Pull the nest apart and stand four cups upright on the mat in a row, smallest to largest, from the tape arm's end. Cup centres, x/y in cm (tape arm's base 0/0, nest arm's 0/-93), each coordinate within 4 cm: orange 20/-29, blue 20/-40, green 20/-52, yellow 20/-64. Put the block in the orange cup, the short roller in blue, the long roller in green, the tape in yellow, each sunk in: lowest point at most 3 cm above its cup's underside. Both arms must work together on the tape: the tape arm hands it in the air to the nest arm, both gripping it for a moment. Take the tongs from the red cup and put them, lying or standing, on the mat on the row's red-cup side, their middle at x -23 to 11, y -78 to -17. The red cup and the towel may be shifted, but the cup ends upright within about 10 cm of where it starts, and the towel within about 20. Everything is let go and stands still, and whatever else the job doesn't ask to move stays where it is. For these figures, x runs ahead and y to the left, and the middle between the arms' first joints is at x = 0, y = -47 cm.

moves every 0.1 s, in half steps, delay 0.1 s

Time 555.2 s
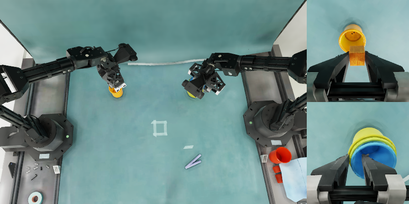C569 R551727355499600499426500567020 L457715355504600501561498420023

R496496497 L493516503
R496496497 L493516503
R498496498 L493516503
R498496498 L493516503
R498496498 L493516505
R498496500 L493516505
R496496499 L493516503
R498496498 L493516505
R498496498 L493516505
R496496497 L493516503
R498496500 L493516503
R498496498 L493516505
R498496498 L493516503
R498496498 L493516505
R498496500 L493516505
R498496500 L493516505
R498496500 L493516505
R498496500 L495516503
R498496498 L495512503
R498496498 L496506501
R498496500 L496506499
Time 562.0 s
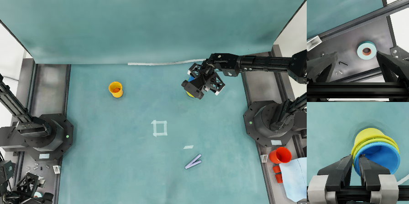C569 R550727355499600499426500567008 L392721244500600498466498406066

L475566488
L488556500
L493534505
L495518505
L495510505
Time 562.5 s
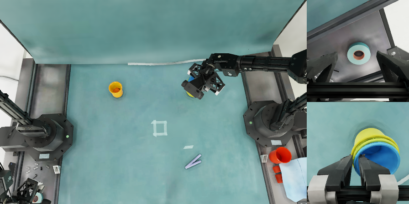C569 R550727355499600499426500567008 L387731241500600497463497407066

L495506505
L497506508
L495506505
L497506506
L497506506
L495506505
L497506506
L497506508
L497506506
L497506506
L497506506
L497506506
L495506505
L495506505
L497506506
L495506505
L495506505
L495506505
L497506506
L497506506
L495506505
L497506506
R500484498 L499516508504494499500
R500468500 L499526510504488499500
R500432500 L500544512504478499500
R498402502 L502558514502472498500
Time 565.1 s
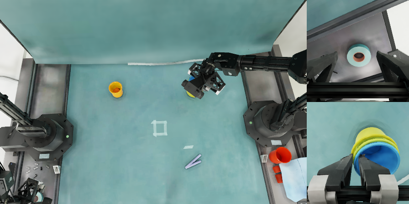C569 R551723354500600498426501567008 L387734242501600497471498404066

R496386501 L496564514502480500500
R495384503 L490562513502492500500
R480404501 L474544514
R460424498 L461524517
R424456495502498502493 L457512518
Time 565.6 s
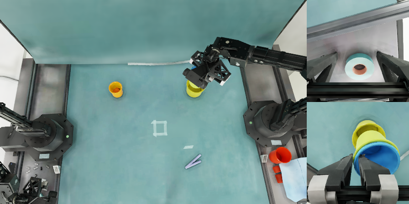C569 R549703354500600499426501567008 L386744243501600497481497402066

R396482495 L459508518
R386498494 L474506514
R388502494 L488506512
R413522498 L496506512
R436544499 L499506510
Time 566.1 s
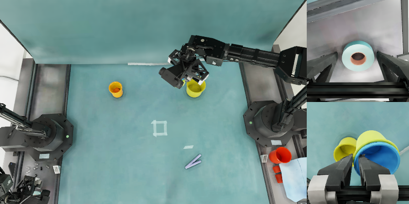C569 R526702353500600499425501566008 L380744244501600497480497402066

R464570501 L499504508
R482588501 L499504508
R496590501 L499506510
R500584500 L497506510
R504566499 L499504508
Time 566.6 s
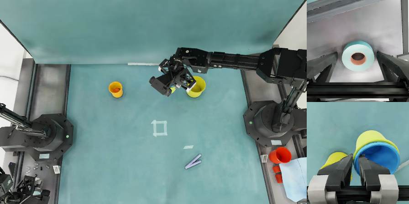C569 R520717353499600499425500566008 L380744244501600497480497402066

R504548499 L499504508
R504526499 L499504508
R504510499 L497506510
R504504499 L499504508
L499504510
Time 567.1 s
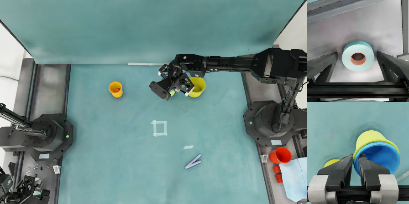C569 R520725353499600499425500567008 L380744244501600497480497402066

R504500499500502500514 L499504508
R504500499500502500513 L499504508
R502498500500500500510 L499504508
L499504508
L499504506
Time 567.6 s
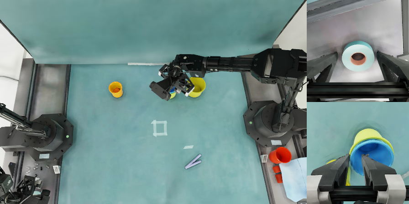C569 R521725353499600499426500567020 L380744244501600497480497402066

L499504508
L497504506
L497502504
L497502504
L499502504
L499502504
L499502504
hold
R502504500 L498502502502500500460
R500510498 L499502504502500500460
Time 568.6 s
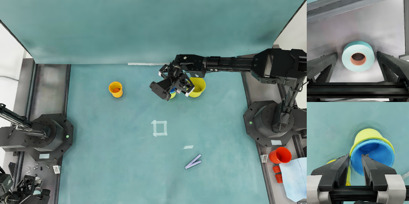C569 R521726353499600499426500567020 L380745245501600498480498402062

R498508500 L498502502502500500460
R500506500 L500502502502500500460
R500502500 L500500502500500500460
R500500500 L498500500
L498484502
L498466502
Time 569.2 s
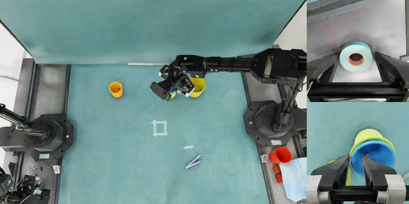C569 R521726353499600499426500567020 L380745245501600499480499402058

R500500500500500500481 L498440498
R500500500500500500481 L497422492
R500500500500500500492 L497430492
L495442491
L497464492
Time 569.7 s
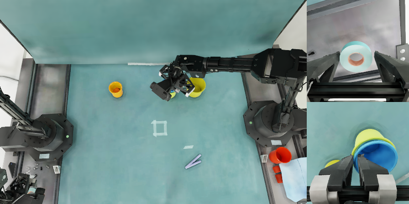C569 R521726353499600499426500567005 L380734246501600500480500402058

L495480489
L495488489
L495490489
L495490489
L495492489
L497492492
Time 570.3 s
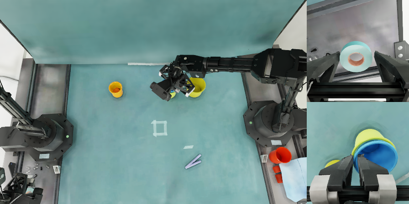C569 R521726353499600499426500567005 L380731246501600500480500402058

L497492492
L497494493
L497494493
L497494493
L497494492
L499494494
L497494492
L499494494
L497496493
L497494493
L497496493
L497494493
L497494493
L497494492
L497496493
L497494493
L499496494
L497496493
L497496495
L499496494
R500482500 L515490496494498501490
R500464500 L529484498490496501490
R498424502 L563474501480488499490
R491386505 L588468506472482498490
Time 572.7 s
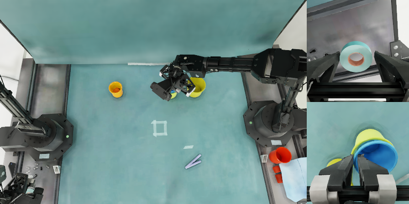C569 R522723352502600498426503567005 L383728245501600494482494402058

R485368504503500507496 L618460511467476493490
R487368504503500507496 L634452511462472486490
R464398501503500507496 L643452516462470480490
R437424499501500506496 L645452519463472475490
R402458496 L646456525468474467490
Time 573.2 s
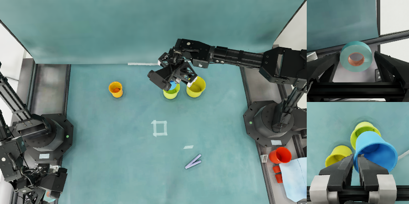C569 R517701353499600499425500567005 L412718248515593468497468405058

R378482493 L645458529471474464490
R378500491 L646462537478478456490
R388510490 L650466542480478453490
R424538495 L647470549487480450490
R454566497 L648474555491480448490
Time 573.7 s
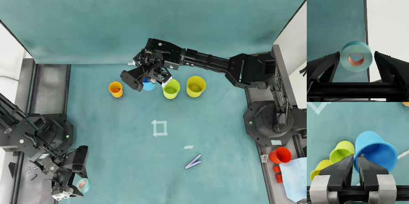C569 R495704351501600498425502566005 L443709255549576457499452412058

R478578501 L645482563499482447490
R490582503 L642488569504480446490
R496566499 L639494576510482447490
R496550499 L636496580514484445490
R498526502 L636494582520484444490
